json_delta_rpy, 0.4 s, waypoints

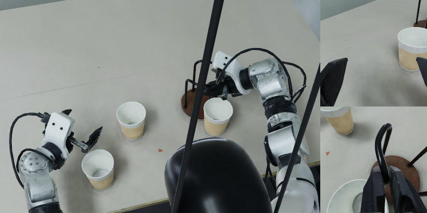R 418 -143 105, 38 69 -62, 87 -49 0, 7. L 398 163 114, 72 -65 -24, -69 -72 -11, 82. Camera -148 120 879, 57 -15 -81, -25 -97 0

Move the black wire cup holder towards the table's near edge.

{"right": {"position": {"x": 2.0, "y": 3.0, "z": 8.6}, "rotation": {"roll": 0.4, "pitch": -1.5, "yaw": 0.5}, "grip": 0.00}}
